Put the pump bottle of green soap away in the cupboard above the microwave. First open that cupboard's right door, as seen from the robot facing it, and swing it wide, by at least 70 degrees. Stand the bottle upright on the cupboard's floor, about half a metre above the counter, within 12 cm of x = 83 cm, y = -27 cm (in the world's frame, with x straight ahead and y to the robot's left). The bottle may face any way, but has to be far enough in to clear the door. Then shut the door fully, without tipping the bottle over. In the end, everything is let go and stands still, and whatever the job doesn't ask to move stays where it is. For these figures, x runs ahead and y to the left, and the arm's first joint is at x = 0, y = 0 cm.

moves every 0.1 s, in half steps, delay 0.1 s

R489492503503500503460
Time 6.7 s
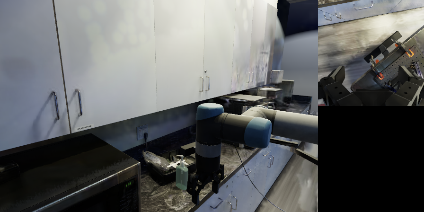C513 R538608381501600499582499557085

R476484508507498504460
R446464518518496513460
R422448526525494517468
R390426535535492527483
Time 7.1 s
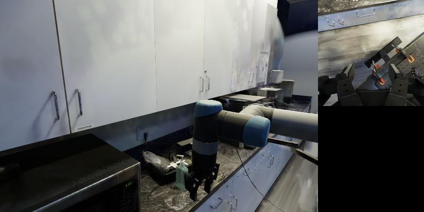C513 R530602384494599508581500558044

R374416540539490528494
R363410543541488532500
R363410543541488532500
R363410543540488534500
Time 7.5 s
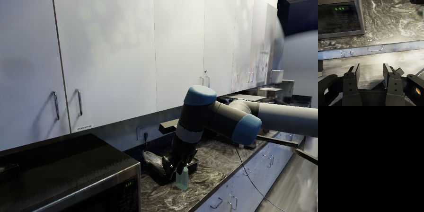C513 R506586392474591531577500564038

R363408543540490534500
R363408543538490535500
R362408542538490535500
R362410542540488536500
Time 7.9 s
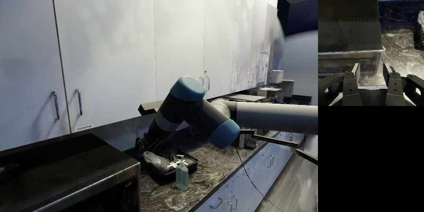C513 R481569399453573550573501568038

R362410542538488535500
R362410542537488537500
R363408540537490537500
R378420535533492535500
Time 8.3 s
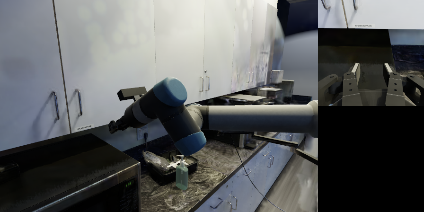C513 R457552407435546560568500573038

R394430530528492531500
R426454522518494519500
R448470515513496512500
R479490508504498504500
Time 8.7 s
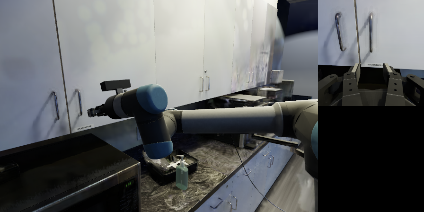C513 R441541412427527563565500576038

R490500502
R499504499
hold
hold
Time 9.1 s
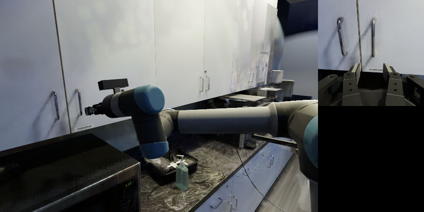C513 R440541412426526562565500576038

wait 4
R492500509500500500485
R485496516500500500485
R461484537500500500486
R446476553
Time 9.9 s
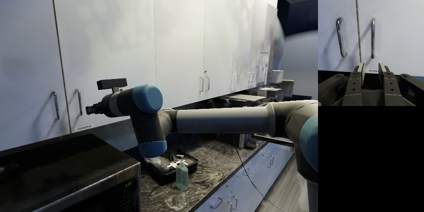C513 R436539416426526562565500576023

R433478564
R438486562
R442500555
R448506550
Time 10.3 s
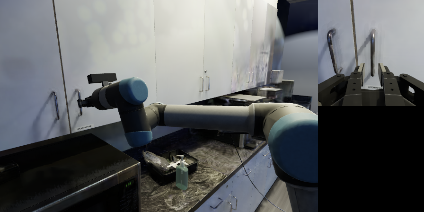C513 R426537425426526562565500576023

R459512539500500500491
R469510531500500500491
R484506518500500500487
R493502510500500500495
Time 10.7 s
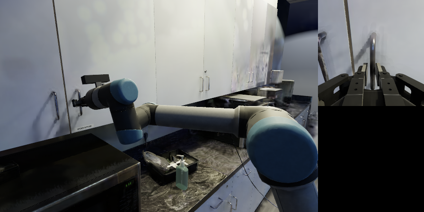C513 R420539430426526562564501576014

R500500503500500500492
R500498500
R504498496
R515500489
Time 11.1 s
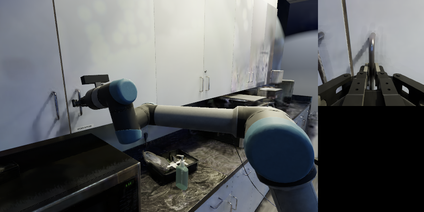C513 R421539430426526562565501576009

R527500479
R541498467
R555498458
R566498452
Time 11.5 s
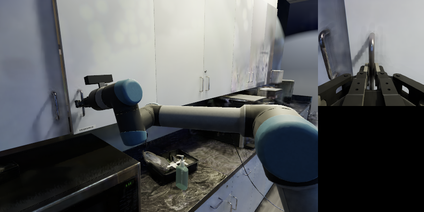C513 R426538425426526562564500577009

R577498448
R580496448
R581496453
R584498455
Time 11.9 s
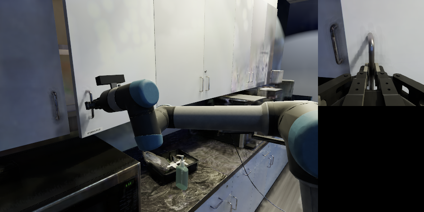C513 R442538415426526562564500577009

R586496459
R586496462
R574498470
R565498476
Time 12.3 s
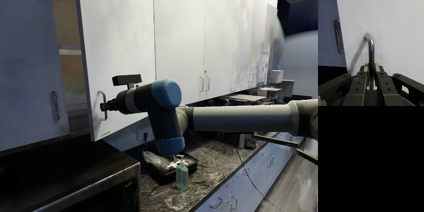C513 R454537409426526562564500577008

R545498484
R532498489
R517498494500502500515
R514498494500500500515
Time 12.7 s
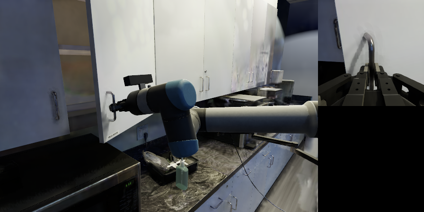C513 R460537407426526562565500576008

R509498490500510500540
R511498485500518500540
R512498475500538500540
R516500471500550500540
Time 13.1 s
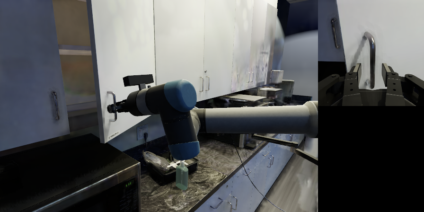C513 R462537405433526570572500569046

R515500463501560501539
R518500462501562501528
R513498468501550501516
R509498476499538501505
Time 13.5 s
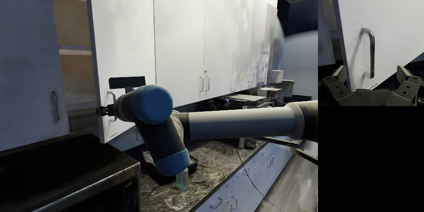C513 R465537399463526589592500538085

R504500487499518501500
R501500493499508501500
hold
hold
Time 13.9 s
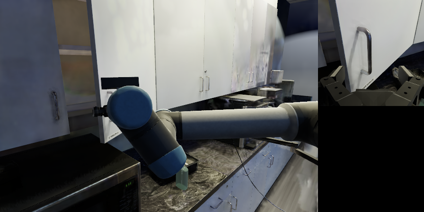C513 R466537397470526592595500531085

hold
hold
R487500505
R476500511
R450502525
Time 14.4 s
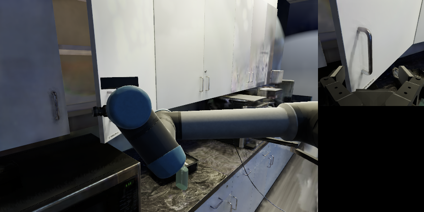C513 R464537398470526592595500531085

R435504535
R440504551
R461502557
R490500553
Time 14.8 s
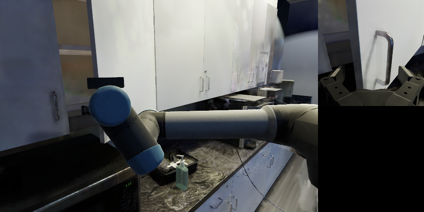C513 R454538405470526592595500531085

R503500541
R519500520
R527498506
R545496490
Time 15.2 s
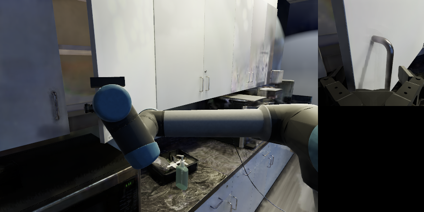C513 R456538410470526592595500531085

R556496483
R577494475
R589494473
R609494473
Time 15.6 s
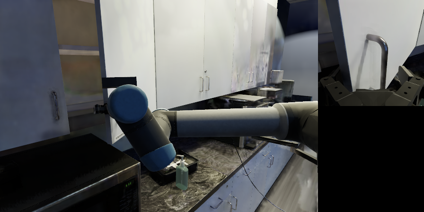C513 R467538406470526592595500531085

R619498473
R635506477
R646512479
R654516489
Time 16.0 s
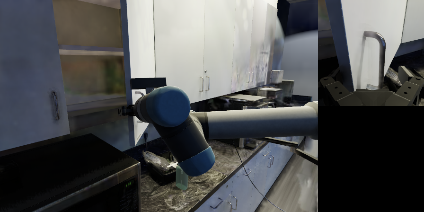C513 R490539401470526592595500531085

R654518495
R655518506
R653520510500504500500
R654520522500508500500
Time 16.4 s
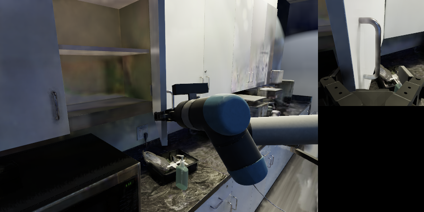C513 R517542401470526592595500531085

R651522527500512500500
R650524537501516499500
R648524540501518499500
R645526549500524500500
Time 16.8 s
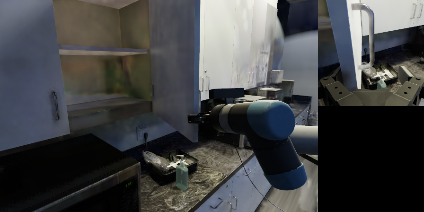C513 R543546407478526594597500522085

R644526553500528500500
R630524557500530500500
R617522556501530499500
R593518550500528500500
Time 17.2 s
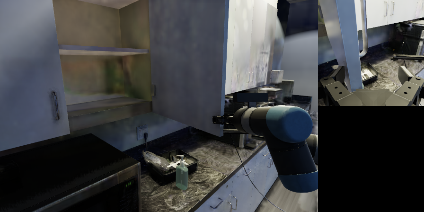C513 R566550417495526596600500505085

R580518546500524500500
R554514533500518500500
R542512525500512500500
R519506512499506499500
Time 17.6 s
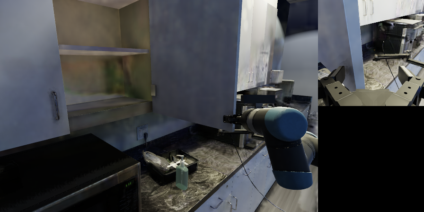C513 R577552423507526596600500493085

R512504505
hold
hold
hold
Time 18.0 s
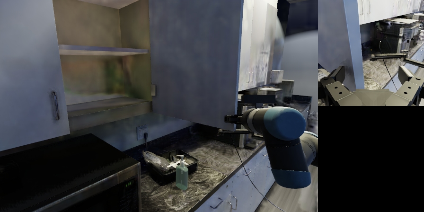C513 R579553424508526596600500492085

R491512492
R479522484
R452548464497500500500
R431566451494500500500
R406590449492496500488
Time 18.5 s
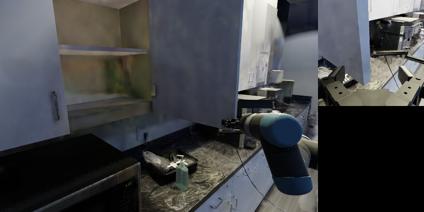C513 R572560419508528596600500492085

R399600459490492502488
R394610495489484500488
R396610524486476501500
R402608562484470496500
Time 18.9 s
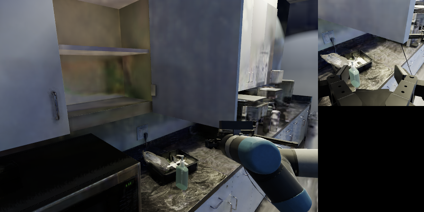C513 R553578416500534594600501500072

R409604576483466498500
R419602591484466496500
R425602594486468498500
R441602606488472495500
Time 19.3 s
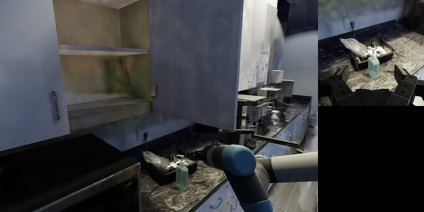C513 R538596431481543588598501521072

R453600611490476496500
R477596623493480496500
R489594625494484497500
R511588630499490499500
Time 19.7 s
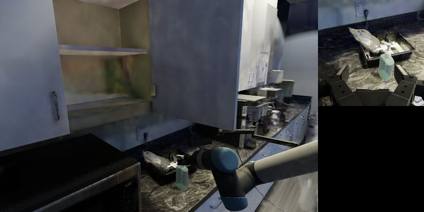C513 R532613452470548583594500534072

R521584631500494500500
R533572627
R534564620
R528544588
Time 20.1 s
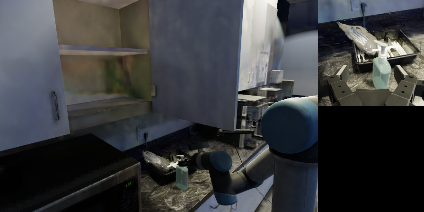C513 R536626474468548582593500537072

R520530561
R508512527
R505504513
hold
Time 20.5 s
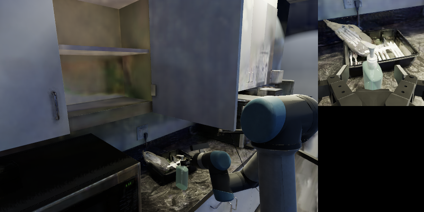C513 R538630481468548582593500537072

hold
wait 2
R496508510501500501487
R494518519501500501487
R486538542501500501488
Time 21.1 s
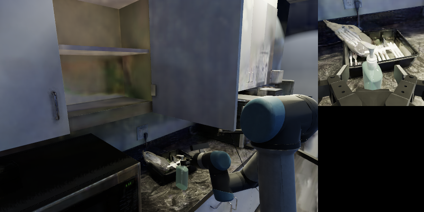C513 R538631483467547582593500537060

R481550556
R477552563500500500492
R479544559500500500491
R481530548500500500491
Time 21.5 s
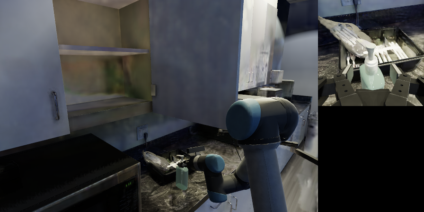C513 R534640494467547582593500537051

R483524539
R490512520500500500460
R495508509500500500460
R499502499500500500460
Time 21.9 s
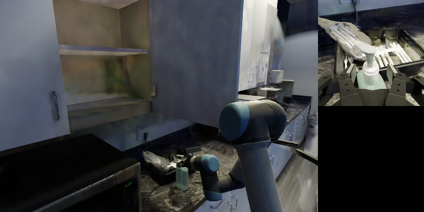C513 R533642498467547582593500537035

R499502499500500500464
R499502499500500500476
R499502499500500500476
R499500499500500500476
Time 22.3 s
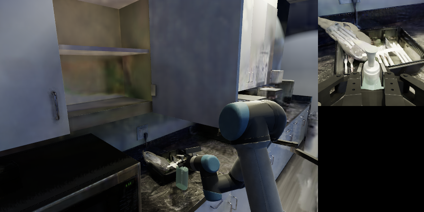C513 R533642498467547582593500537024

hold
R498486496
R497470492
R492432471
R488404451
R479394410500504500490
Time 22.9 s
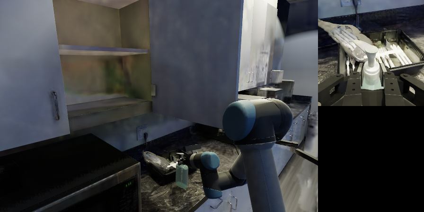C513 R531633493468547582593500537024

R472406382500506500490
R465420357500508500490
R465422354501508501490
R463416357501506501490
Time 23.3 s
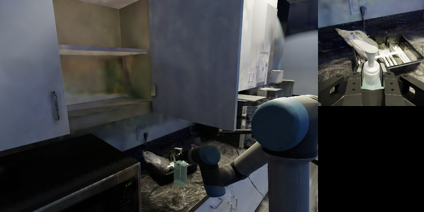C513 R526618471471548583594500533024

R461408362501506501490
R459392379
R457380390
R455360413
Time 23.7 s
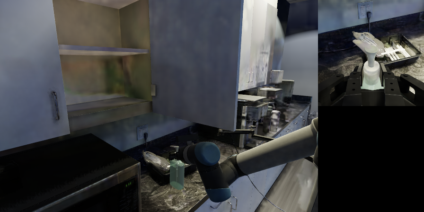C513 R519601448474548584595500530024

R453352424501496501490
R454342441
R454342447501494501490
R448340456501494501490
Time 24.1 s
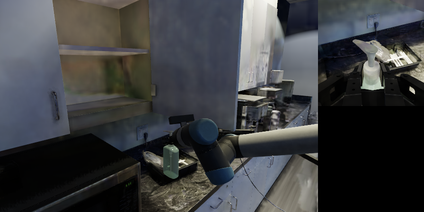C513 R510576436472548583595499532024

R443342459501492501490
R431344469501488501490
R423350478501488501490
R406360493501484501490
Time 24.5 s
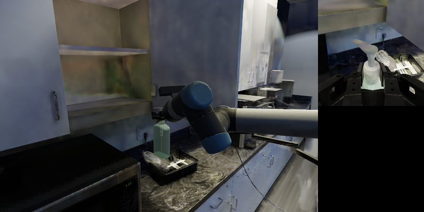C513 R498548430466547581592499539024

R398368502501482501490
R385380516500478500490
R378388527500478500490
R370398535500476500490
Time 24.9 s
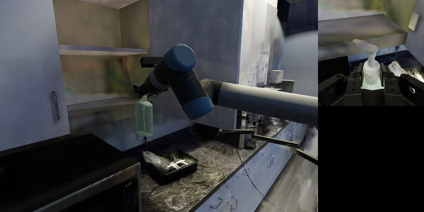C513 R475524433455547576586500551024

R369402540500476500490
R380412539500478500490
R393420537500480500490
R426444527501486501490
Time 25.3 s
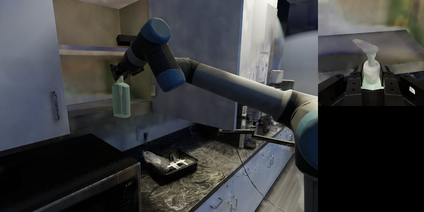C513 R456511438446548570579500561024

R450460519501490501490
R479484511
R492490506
R502496504
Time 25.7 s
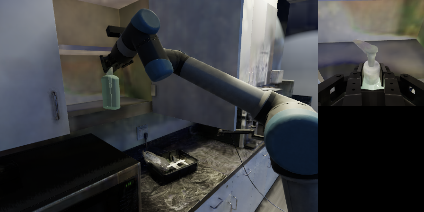C513 R449506441443547567576500565024

R503496503
R503496503
R503496503
R501496501
R501496501
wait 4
R496500507
R489500517
R476504544500498500490
R465506562499496499490
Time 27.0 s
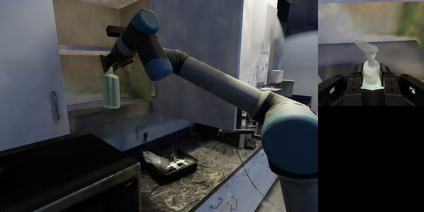C513 R448506444443546568576500565024

R453510584499494499490
R447510593
R444512600500494500490
R444512600
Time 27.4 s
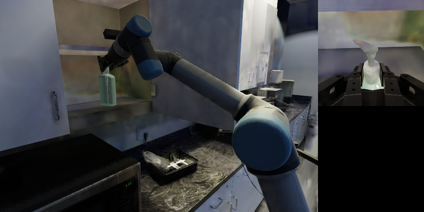C513 R439506459441547566574500567024

R450514587500494500490
R458516573
R474522546
R482528532499498499490
